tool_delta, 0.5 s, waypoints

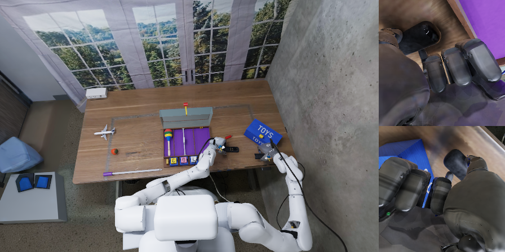R 463 1285 531, 13 99 -4, -6 -3 -100, 31, tips -45 -147 241, -43 -187 242, -15 -141 140, 8 -146 132, 23 -149 128. L 240 1340 603, 24 97 0, 0 0 100, 36, tips -63 138 232, -64 184 233, -27 144 136, -6 144 133, 13 147 129. Camera 1353, 0 86 51, 100 0 0

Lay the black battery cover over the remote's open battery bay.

R383432505502498497469t500500500i500500500 L500500501500500501464i500500500r500500500
